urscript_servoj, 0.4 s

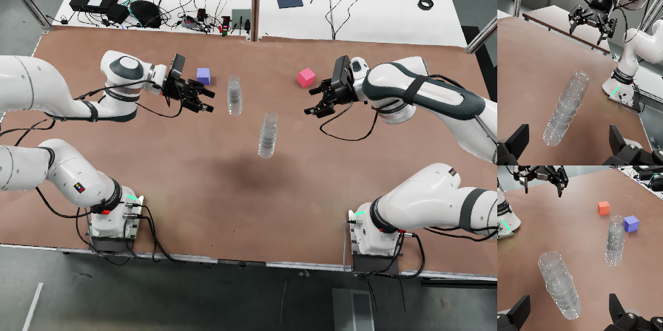R joints 40 -39 -5 -160 60 144 -82, 317 -194 347, 11 76 -64, 97 -23 -10, 90. L joints -40 -25 5 -155 -87 130 98, 300 129 335, -7 -91 -41, -93 -9 37, 90. Camera -266 -20 1124, 39 1 -92, 7 -100 1
servoj([0.7012, -0.6772, -0.0936, -2.7853, 1.0419, 2.5154, -1.4350]) # right
rq_move(0) # right
servoj([-0.6989, -0.4337, 0.0866, -2.7001, -1.5146, 2.2665, 1.7191]) # left
rq_move(0) # left

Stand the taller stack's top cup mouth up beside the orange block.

servoj([0.9013, -0.5880, -0.1704, -2.7820, 1.3544, 2.5862, -1.8587]) # right
servoj([-0.7245, -0.0535, 0.1426, -2.5388, -1.7012, 2.0108, 2.1900]) # left
